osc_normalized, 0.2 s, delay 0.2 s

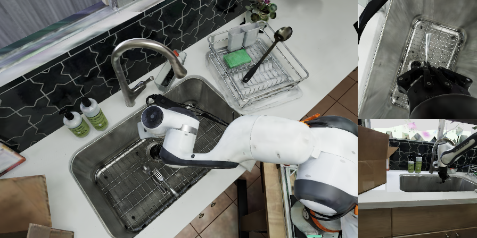R 616 -286 230, -10 -30 -95, -89 46 -6, 5. Camera 549 121 1151, 3 -46 -89, -100 -8 1

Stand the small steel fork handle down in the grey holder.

[-0.156, 0.002, 0.235, 0.071, -0.104, -0.353, 1.00]
